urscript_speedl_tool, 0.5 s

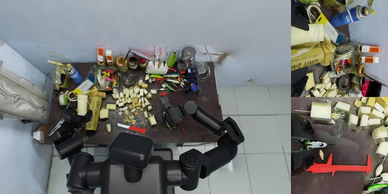R 151 1209 249, -7 99 15, 89 0 45, 25. L -396 1110 291, 16 58 80, 98 2 -21, 82. Camera 1257, 0 95 31, 100 0 0

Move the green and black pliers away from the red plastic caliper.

speedl(in_tool([-0.005, 0.026, -0.005, 0.02, -0.01, -0.04]), a=5) # right
rq_move(255) # right
speedl(in_tool([0.000, 0.000, 0.000, 0.00, 0.00, 0.00]), a=5) # left
rq_move(0) # left
